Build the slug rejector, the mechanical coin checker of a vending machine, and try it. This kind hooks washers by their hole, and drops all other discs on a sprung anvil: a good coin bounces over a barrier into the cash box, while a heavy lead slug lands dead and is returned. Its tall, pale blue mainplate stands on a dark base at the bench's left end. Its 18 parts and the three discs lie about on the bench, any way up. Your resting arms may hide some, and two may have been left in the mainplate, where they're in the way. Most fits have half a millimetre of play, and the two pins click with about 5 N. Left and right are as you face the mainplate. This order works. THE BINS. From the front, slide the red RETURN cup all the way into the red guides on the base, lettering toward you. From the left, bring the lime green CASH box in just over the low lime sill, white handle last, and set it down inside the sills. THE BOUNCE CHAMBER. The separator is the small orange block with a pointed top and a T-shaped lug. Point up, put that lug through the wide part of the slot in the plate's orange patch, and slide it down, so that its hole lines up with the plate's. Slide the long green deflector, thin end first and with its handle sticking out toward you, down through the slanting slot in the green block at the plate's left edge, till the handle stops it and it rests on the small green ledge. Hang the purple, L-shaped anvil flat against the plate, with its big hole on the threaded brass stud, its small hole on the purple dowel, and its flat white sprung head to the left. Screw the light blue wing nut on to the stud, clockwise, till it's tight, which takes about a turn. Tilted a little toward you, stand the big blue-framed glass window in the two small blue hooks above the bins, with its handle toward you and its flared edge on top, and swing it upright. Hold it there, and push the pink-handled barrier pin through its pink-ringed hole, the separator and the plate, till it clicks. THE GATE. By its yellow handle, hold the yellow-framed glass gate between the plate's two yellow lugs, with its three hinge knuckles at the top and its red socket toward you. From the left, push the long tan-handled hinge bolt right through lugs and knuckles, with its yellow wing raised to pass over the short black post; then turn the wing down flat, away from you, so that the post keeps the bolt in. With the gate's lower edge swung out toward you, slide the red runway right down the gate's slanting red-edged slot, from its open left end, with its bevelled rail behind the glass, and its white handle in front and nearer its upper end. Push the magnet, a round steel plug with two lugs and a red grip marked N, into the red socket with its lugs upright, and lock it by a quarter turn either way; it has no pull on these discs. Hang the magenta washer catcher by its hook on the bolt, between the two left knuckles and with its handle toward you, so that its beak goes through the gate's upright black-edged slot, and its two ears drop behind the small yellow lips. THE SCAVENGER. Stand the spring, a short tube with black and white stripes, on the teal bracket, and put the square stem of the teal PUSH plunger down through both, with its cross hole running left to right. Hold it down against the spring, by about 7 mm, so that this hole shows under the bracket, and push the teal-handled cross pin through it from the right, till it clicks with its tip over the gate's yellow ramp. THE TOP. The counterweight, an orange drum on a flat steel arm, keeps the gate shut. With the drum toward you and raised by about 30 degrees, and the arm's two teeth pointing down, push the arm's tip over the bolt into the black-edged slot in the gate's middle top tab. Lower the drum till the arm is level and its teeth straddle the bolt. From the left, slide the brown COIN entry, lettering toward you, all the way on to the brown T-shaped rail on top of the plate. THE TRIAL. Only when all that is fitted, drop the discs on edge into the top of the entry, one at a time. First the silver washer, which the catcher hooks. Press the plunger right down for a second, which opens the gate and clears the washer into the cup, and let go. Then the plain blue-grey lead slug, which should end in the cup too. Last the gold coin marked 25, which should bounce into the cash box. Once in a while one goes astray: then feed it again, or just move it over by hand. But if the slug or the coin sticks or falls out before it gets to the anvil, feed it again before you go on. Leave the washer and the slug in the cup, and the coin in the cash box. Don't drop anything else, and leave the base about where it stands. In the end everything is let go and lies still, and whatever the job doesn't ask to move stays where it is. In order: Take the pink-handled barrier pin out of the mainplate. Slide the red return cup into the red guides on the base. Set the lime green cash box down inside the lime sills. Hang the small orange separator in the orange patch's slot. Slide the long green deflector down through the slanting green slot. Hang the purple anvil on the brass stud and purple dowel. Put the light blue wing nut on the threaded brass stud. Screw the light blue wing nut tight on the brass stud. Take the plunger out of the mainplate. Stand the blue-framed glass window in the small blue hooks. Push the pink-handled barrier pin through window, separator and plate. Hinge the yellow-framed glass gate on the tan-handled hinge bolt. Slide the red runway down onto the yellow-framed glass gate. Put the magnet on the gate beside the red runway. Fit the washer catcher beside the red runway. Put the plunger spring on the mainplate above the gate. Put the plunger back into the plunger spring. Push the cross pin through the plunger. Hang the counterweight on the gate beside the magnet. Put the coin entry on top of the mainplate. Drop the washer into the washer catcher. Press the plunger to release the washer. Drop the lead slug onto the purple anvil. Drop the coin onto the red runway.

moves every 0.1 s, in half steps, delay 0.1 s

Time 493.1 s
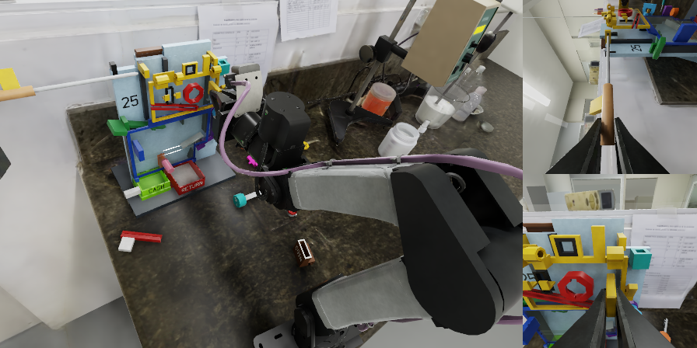C548 R494584371440500580580500560009 L426573330540500592500600500013

hold
R498504499
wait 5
R499502502
R497504505
R498502504
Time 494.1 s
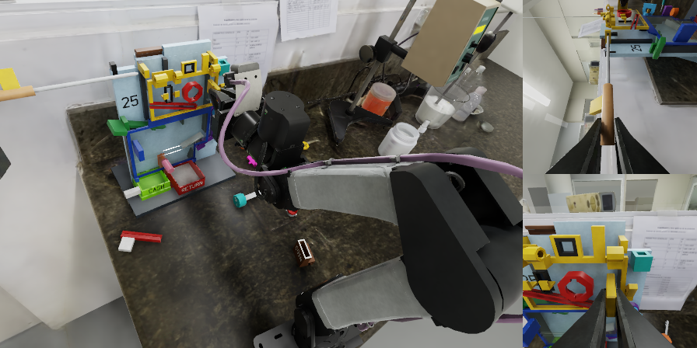C548 R493585371439500580580500561009 L426573330540500592500600500013

hold
R500494500
R500494500
R500494500
R501494503
R502494501
R502496501
